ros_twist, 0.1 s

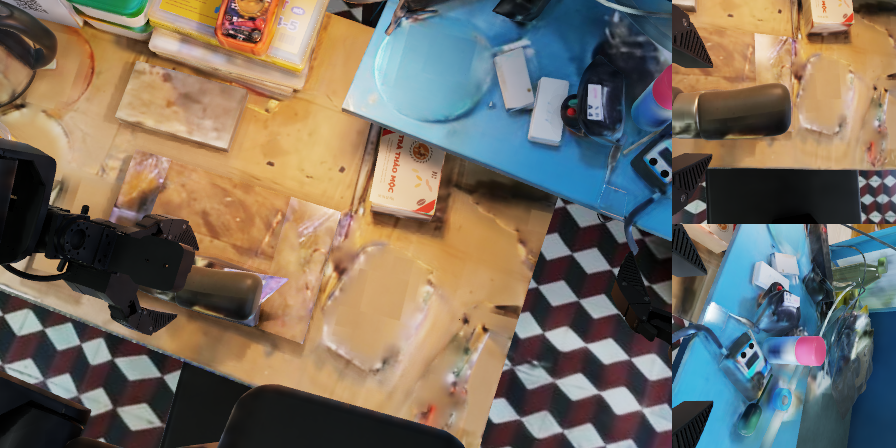R 382 -336 296, 80 22 -56, 29 -96 3, 108. L 201 223 250, 4 -30 -95, -100 4 -6, 80. Camera 157 12 1169, 17 4 -98, 25 -97 0

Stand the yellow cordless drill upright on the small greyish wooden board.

right_twist: {linear: {x: 0.000, y: 0.000, z: 0.000}, angular: {x: 0.00, y: 0.00, z: 0.00}}
right_gripper: {position: 0.108}
left_twist: {linear: {x: 0.005, y: 0.001, z: -0.016}, angular: {x: 0.10, y: -0.06, z: -0.01}}
left_gripper: {position: 0.085}
